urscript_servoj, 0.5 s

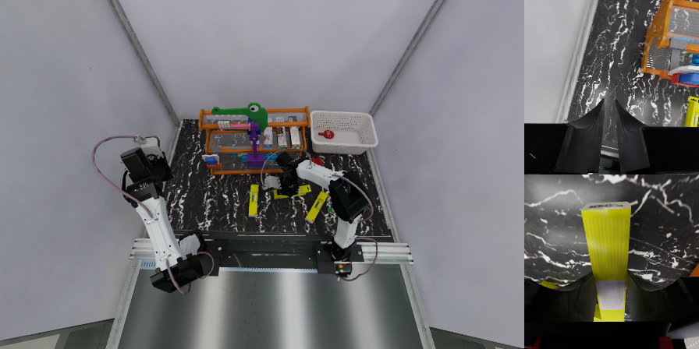R joints 36 108 74 -51 -11 -62, 273 -98 45, -6 21 -98, 99 16 -2, 37. L joints 28 55 70 -51 12 9, 246 402 297, 80 19 -57, 23 -97 0, 14. Camera -152 17 975, 49 2 -87, 3 -100 -1
servoj([0.6336, 1.8887, 1.2905, -0.8880, -0.1990, -1.0891]) # right
rq_move(144) # right
servoj([0.4824, 0.9627, 1.2232, -0.8898, 0.2161, 0.1521]) # left
rq_move(211) # left

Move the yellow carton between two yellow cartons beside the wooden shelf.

servoj([0.6437, 1.9227, 1.2645, -0.7863, -0.2123, -1.1049]) # right
rq_move(178) # right
rq_move(213) # left
